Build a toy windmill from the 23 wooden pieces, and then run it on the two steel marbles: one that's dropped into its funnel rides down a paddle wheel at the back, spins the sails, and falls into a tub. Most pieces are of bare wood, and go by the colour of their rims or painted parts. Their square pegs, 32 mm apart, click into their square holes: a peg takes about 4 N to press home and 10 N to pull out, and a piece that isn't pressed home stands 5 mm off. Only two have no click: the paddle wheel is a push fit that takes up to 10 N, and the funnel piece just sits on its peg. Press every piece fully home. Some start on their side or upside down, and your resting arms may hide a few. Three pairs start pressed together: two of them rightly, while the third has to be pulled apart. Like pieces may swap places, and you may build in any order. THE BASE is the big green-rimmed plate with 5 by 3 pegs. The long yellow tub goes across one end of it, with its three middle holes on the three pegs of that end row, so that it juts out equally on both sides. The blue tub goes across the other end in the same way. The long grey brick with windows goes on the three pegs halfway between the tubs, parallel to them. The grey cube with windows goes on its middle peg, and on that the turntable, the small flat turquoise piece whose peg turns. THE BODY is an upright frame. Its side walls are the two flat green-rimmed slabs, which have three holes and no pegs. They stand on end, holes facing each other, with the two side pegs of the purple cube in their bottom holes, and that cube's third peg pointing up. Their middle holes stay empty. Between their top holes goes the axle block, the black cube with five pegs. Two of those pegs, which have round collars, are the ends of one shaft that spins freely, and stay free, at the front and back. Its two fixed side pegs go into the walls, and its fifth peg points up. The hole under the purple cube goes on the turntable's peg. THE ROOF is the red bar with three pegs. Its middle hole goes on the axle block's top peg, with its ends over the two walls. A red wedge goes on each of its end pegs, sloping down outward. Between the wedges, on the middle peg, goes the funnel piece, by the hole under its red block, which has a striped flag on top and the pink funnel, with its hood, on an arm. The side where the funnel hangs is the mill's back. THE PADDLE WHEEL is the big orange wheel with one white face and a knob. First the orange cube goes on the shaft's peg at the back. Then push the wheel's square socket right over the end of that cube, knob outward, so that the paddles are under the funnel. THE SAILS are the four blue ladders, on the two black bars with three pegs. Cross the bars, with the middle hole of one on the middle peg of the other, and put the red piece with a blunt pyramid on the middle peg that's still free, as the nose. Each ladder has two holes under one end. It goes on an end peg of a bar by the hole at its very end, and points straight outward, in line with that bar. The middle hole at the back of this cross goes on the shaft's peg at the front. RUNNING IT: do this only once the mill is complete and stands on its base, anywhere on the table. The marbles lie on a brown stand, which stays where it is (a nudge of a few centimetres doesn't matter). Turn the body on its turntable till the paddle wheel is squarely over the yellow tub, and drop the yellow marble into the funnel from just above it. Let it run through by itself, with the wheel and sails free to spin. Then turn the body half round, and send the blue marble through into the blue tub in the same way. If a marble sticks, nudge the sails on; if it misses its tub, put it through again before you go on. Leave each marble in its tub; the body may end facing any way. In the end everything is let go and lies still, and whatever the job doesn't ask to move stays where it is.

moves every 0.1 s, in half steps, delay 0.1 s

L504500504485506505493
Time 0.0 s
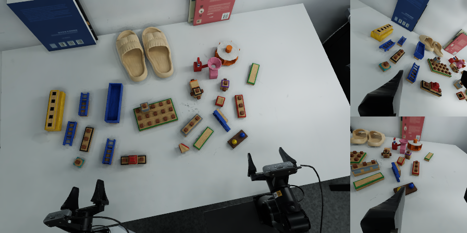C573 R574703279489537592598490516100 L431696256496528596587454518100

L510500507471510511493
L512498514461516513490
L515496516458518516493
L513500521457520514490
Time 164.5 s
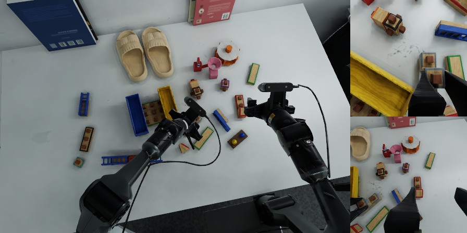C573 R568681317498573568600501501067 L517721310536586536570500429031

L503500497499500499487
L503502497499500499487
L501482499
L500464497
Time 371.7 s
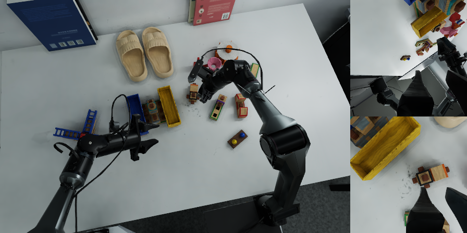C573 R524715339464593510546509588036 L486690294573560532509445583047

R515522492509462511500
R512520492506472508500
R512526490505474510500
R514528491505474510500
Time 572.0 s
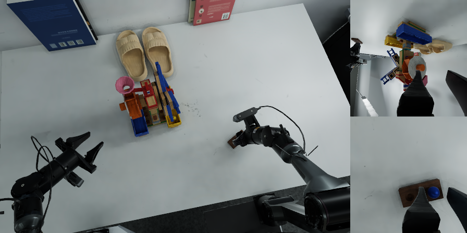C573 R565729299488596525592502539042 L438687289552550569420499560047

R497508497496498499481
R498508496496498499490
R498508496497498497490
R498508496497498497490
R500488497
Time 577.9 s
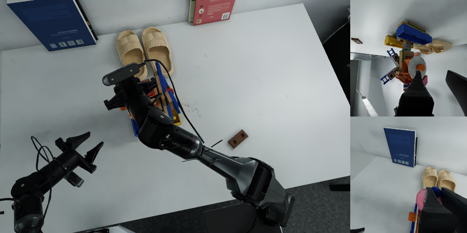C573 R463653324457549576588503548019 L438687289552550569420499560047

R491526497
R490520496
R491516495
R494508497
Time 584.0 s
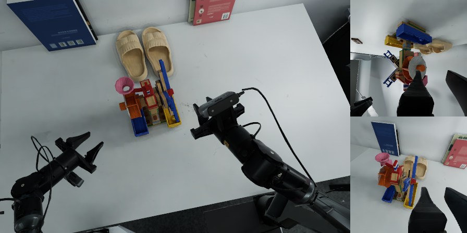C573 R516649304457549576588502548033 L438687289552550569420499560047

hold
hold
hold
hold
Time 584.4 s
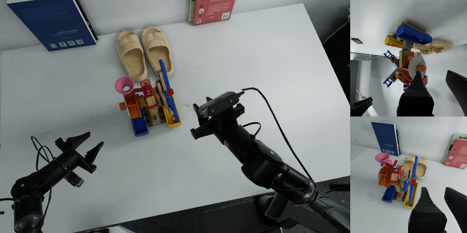C573 R516649304457549576588502548033 L438687289552550569420499560047

hold
hold
hold
hold
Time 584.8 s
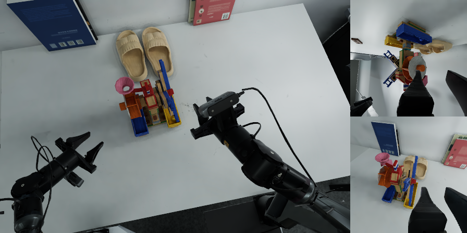C573 R516649304457549576588502548033 L438687289552550569420499560047

done
